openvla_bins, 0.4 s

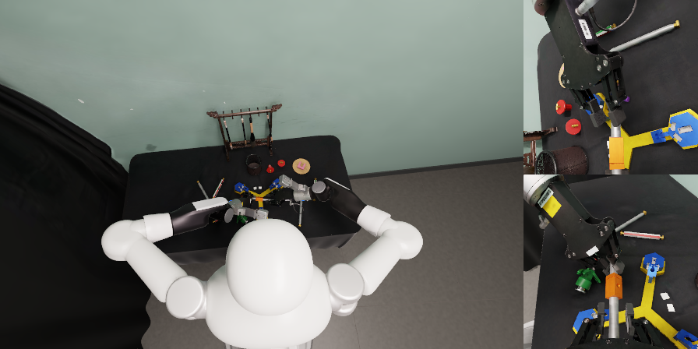R 35 115 1190, -87 15 46, 14 -83 54, 25. L -44 115 1205, 47 -14 87, -11 97 21, 12. Camera 1267, -2 -44 -90

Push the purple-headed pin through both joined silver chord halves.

121 130 133 128 128 128 96 128 128 128 128 128 128 0
